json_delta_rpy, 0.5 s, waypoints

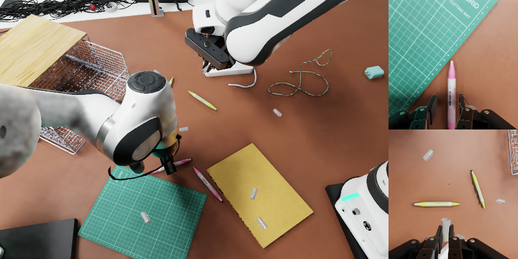R 423 -157 173, 21 22 -95, 67 68 30, 13. L 182 1 32, -2 1 -100, 97 24 -2, 35. Camera -133 -55 716, 53 -5 -85, -13 -99 -3

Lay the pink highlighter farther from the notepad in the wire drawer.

{"right": {"position": {"x": -0.3, "y": -0.2, "z": -0.2}, "grip": 0.00}, "left": {"position": {"x": 5.8, "y": -5.9, "z": -4.1}, "rotation": {"roll": -0.4, "pitch": -1.3, "yaw": -1.2}, "grip": 0.41}}
